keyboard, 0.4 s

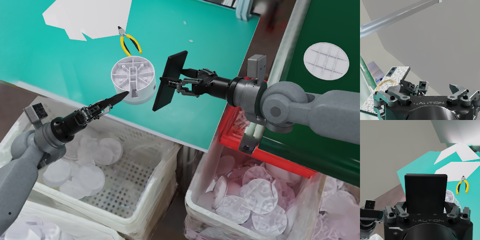R -23 668 485, -83 30 47, 56 48 68, 76. L -138 637 404, 85 -45 28, -18 -74 -65, 100. Camera 865, 0 88 47, 100 0 0

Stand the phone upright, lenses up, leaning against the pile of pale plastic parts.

R> a27 f29 w5 i5 e7 l11 x21 L> a8 r2 s1
